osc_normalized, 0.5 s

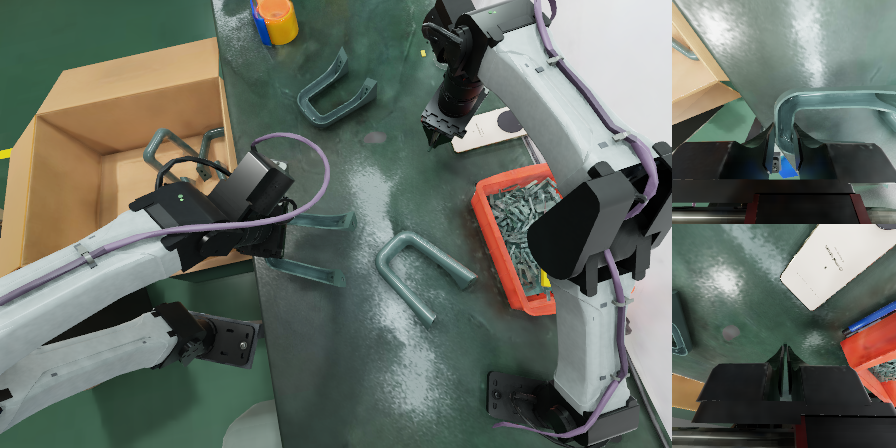R 438 -80 71, 20 -6 -98, -44 -90 -3, 4. L 189 196 64, 31 -2 -95, 0 -100 2, 26. Camera 86 14 610, 27 13 -95, 17 -98 -8

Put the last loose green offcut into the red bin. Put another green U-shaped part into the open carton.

[0.002, -0.003, -0.003, 0.000, 0.006, 0.000, 1.00, 0.002, -0.001, -0.004, 0.001, -0.006, 0.001, 1.00]
